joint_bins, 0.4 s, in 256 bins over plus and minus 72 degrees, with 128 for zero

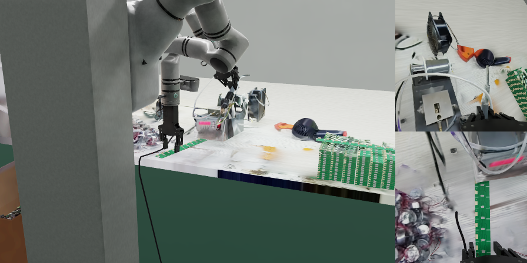R joints 48 120 -132 -86 -141 -95 267, 227 -43 23, 0 1 -100, -27 -96 -1, 43. L joints -95 -117 112 43 116 65 -223, 397 -189 190, 21 -45 -87, -35 -86 36, 13. Camera -978 -641 487, 88 37 -30, 39 -92 0

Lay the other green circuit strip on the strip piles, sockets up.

132 124 121 131 134 136 132 167 128 128 128 128 128 128 128 0
